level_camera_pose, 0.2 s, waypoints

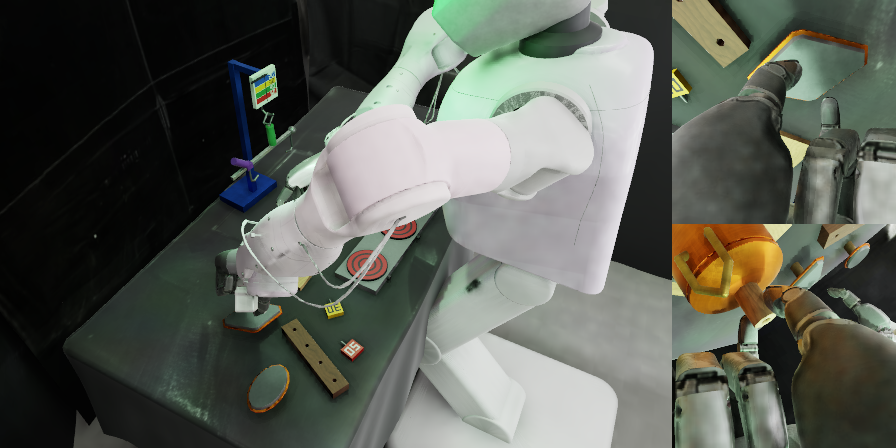R -96 769 838, -18 81 -56, 95 1 -30, 17, tips -42 -83 196, -40 -108 195, -24 -79 95, -4 -82 90, 15 -87 80. L -180 786 623, -18 97 -18, -70 0 71, 32, tips -47 76 196, -45 117 196, -25 78 98, -4 80 93, 15 85 83. Camera 870, -1 68 73, 100 2 0
R476692460482581444595501470017t500500500i500500500m500500500r500500500l500500500 L455696406482597482430500571032t500500500i500500500m500500500r500500500l500500500

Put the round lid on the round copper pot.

R476692460482581444595500470000 L455696406482597482430500571038i500499500
